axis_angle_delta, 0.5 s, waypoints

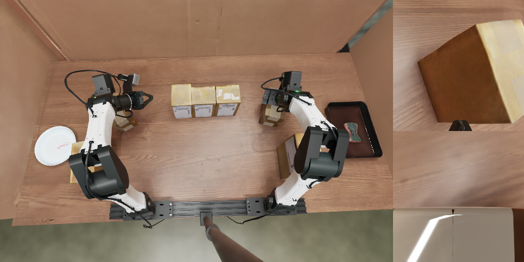R 461 -328 78, 47 -14 -87, -27 -96 1, 93. L 432 226 177, 46 -67 -58, -33 -74 59, 0. Camera 34 43 908, 32 0 -95, -3 -100 -1

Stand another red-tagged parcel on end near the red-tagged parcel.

right position: 0.0 0.0 0.2; rotation: 0.37 -0.86 0.34 0.5; gripper: 6.8
left position: -2.8 -0.3 0.8; rotation: -0.87 -0.44 0.24 3.5
